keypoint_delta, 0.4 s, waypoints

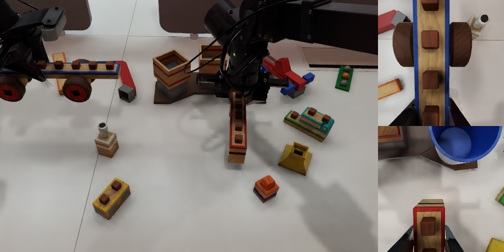R 113 460 496, 7 95 32, 99 -3 -12, 31. L -272 389 495, 37 93 -1, 0 -1 -100, 31. Camera 533, 2 74 68, 100 -2 0

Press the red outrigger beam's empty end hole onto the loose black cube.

R519502526519499497457502509 L500501499501500532501499470
